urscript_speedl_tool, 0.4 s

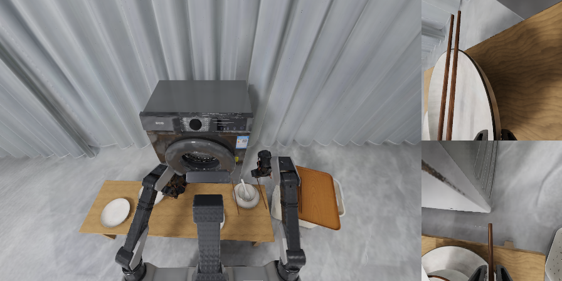R 272 980 530, -14 98 17, 99 13 11, 3. L -339 1031 440, -69 71 12, 70 70 -12, 7. Camera 1393, -2 75 66, 100 3 0

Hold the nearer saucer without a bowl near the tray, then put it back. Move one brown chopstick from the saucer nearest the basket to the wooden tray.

speedl(in_tool([-0.003, 0.002, 0.003, 0.00, 0.00, 0.00]), a=5) # right
rq_move(255) # right
speedl(in_tool([0.000, 0.000, 0.000, -0.01, -0.01, 0.00]), a=5) # left
rq_move(255) # left
